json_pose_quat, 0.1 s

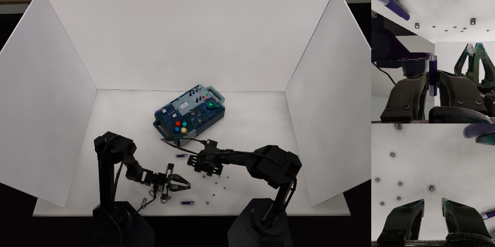R 216 -68 64, 0 1 -100, 38 92 1, 25. L 144 10 106, -17 -95 -25, 98 -18 0, 12. Camera -127 5 1078, 51 0 -86, -3 -100 -2
{"right": {"position": [0.216, -0.068, 0.064], "rotation": [0.001, 0.194, 0.981, 0.005], "gripper": 0.025}, "left": {"position": [0.144, 0.010, 0.106], "rotation": [0.394, 0.606, 0.506, -0.471], "gripper": 0.012}}

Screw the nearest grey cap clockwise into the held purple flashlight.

{"right": {"position": [0.215, -0.070, 0.052], "rotation": [0.001, 0.198, 0.980, 0.003], "gripper": 0.026}, "left": {"position": [0.144, 0.011, 0.106], "gripper": 0.000}}
